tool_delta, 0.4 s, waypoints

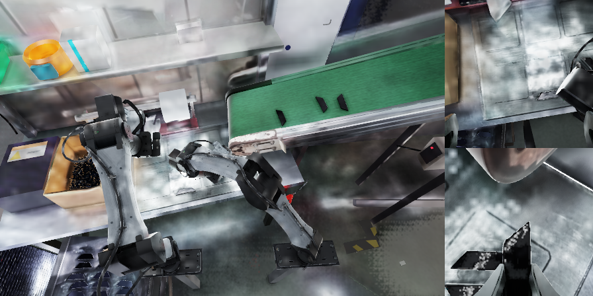R -26 846 467, 45 78 44, 73 -5 -68, 20. L -258 606 407, -4 89 46, 100 1 8, 98. Camera 917, -2 83 55, 100 2 0

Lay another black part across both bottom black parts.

R476487522500500505493 L500500500500500500501
